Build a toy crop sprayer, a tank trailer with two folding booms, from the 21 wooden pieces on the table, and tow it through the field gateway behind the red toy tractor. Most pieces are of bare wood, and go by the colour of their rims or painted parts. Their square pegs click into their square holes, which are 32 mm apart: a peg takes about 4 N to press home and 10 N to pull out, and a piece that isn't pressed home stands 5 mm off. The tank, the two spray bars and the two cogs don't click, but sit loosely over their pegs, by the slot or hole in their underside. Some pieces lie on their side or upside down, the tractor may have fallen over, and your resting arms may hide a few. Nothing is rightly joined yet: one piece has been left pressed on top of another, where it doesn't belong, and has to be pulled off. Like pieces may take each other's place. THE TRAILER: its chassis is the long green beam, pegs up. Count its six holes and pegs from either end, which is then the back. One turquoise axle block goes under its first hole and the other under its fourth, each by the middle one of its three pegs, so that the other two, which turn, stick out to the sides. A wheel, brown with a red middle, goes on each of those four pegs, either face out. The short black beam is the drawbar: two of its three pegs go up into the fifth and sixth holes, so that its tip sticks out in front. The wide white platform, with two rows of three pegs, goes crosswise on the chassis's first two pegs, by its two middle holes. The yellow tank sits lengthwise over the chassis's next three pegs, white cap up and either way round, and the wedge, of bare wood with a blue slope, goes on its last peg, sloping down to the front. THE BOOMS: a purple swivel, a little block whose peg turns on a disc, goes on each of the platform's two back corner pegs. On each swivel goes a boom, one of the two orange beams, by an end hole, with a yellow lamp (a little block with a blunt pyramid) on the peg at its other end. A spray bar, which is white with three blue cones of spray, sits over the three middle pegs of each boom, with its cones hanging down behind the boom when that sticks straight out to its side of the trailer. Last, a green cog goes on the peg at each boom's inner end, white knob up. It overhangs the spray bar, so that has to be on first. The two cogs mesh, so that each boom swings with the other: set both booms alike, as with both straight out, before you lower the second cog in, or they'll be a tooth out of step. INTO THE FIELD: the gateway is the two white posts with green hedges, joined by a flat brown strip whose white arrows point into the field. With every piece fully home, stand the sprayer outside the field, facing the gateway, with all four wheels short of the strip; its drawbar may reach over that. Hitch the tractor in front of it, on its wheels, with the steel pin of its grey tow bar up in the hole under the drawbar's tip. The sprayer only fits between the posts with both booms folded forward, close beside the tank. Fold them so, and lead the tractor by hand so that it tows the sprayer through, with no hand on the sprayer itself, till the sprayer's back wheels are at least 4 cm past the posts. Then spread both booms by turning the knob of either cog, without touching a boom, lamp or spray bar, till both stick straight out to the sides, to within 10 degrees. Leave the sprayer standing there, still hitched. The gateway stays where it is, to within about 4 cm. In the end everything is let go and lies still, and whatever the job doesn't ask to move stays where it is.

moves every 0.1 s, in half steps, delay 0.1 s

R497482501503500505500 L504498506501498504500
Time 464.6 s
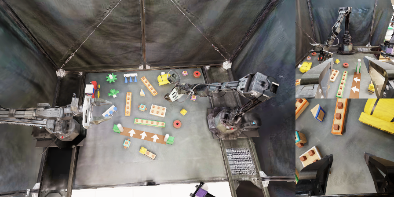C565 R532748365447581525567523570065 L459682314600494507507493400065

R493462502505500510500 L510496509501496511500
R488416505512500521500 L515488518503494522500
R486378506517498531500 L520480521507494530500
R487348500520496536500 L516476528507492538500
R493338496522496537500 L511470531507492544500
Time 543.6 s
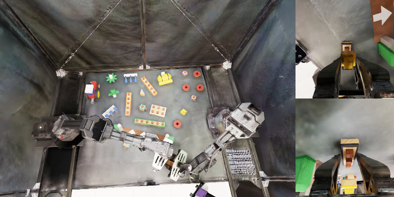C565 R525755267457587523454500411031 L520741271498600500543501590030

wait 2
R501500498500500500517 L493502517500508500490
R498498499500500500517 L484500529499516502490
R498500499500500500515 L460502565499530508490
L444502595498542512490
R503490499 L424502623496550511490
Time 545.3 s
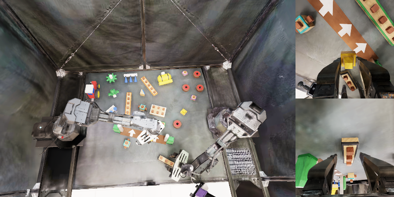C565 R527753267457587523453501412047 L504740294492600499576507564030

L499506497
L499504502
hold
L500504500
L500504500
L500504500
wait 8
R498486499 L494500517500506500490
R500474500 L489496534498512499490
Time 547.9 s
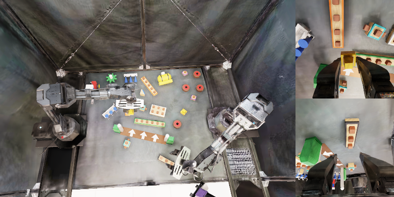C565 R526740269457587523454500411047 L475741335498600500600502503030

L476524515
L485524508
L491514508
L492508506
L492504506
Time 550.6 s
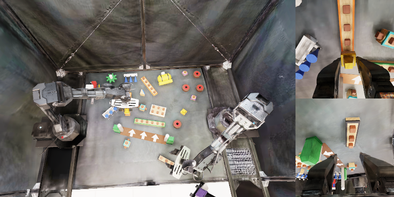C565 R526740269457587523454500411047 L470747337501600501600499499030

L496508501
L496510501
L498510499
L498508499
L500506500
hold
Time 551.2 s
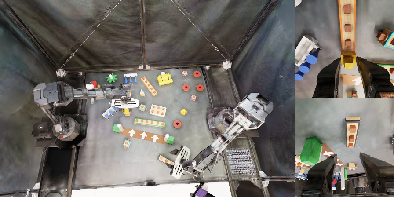C565 R526740269457587523454500411047 L469748337500600501600500499030

L503502497
L504502501
L505500504
L504504501
L504508501
L504506499
L504506499
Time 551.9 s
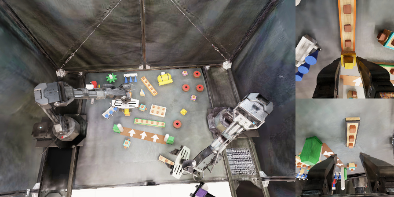C565 R526740269457587523454500411047 L470749337500600501600500499030

hold
L504498501
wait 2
L500504500
L500508500
L496510499499500502490
L492514498
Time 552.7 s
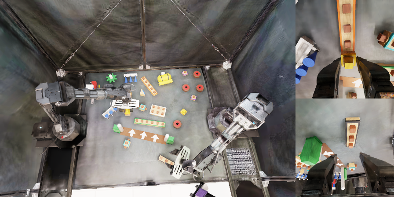C565 R526740269457587523454500411047 L470750338500600501600500499030

L489518496499500504490
L485522495498500506490
L487518496498500506490
L489514494
L489514494
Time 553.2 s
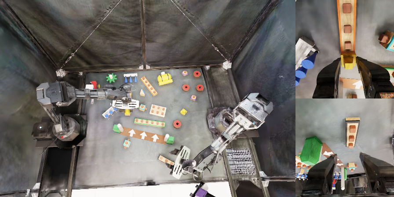C565 R526740269457587523454500411047 L470751338500600501600500499030

L489514496
L489514496
L494504498499500502490
L504494499501500498490
L502496501
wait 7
L500498500500500500518
L500496500500500500518
L500498500500498500515
hold
hold
hold
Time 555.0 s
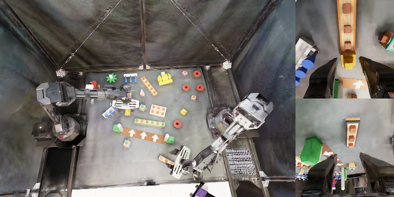C565 R526740269457587523454501411047 L470751338500600501600500500046

hold
L502492501
L500488500
L501490498
L502496501
L504498501
L504498501
L504498499
hold
L504498501
L504498501
L504498501
L504498501
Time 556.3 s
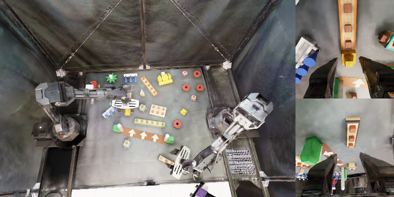C565 R526740269457587523454501411047 L470750338500600501600500500046

hold
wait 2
L500486500
L500470500
L503452503499510497500
L506440506497518495500
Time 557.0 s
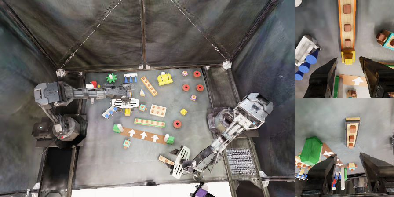C565 R526740269457587523454501411047 L470747338500600501600500499046

L515458518491542489500
L522480528489562482500
L528500538488570477500
L531510541492572474500
L530514543496570473500
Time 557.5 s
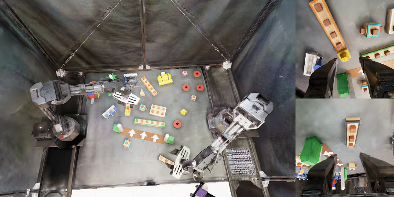C565 R526740269457587523454501411047 L473740342510599494590488458046

L531514546499570470500
L531512552504568468500
L532514557507568466500
L531512560511566466500
L532508565516564465500
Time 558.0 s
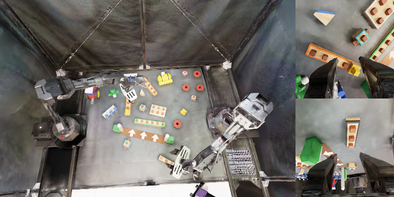C565 R526740269457587523454501411047 L479741352527595487547475415046

L528506568520560464500
L528506570524560464500
L523506571526554466500
L520504569527548469500
L514502555522534478500
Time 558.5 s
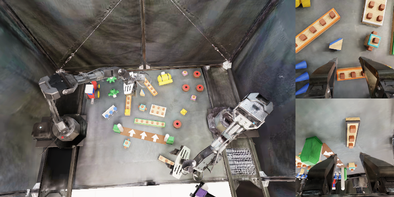C565 R526740269457587523454501411047 L483742367544589487493489401046

L512504542516524484500
L508504521508512490500
L505504510502504494500
L503504505
L501506503
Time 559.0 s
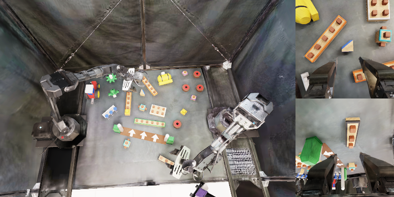C565 R526740269457587523454501411047 L484742373550586489478500402046

L501506503
L501506503
L501504503
L499504502
hold
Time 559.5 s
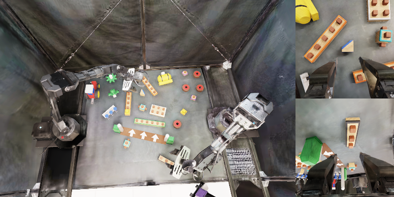C565 R526740269457587523454501411047 L484742373550586488478499402046

hold
hold
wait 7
L507512498500500500511
L513526494500500500511
L525548489500500500506
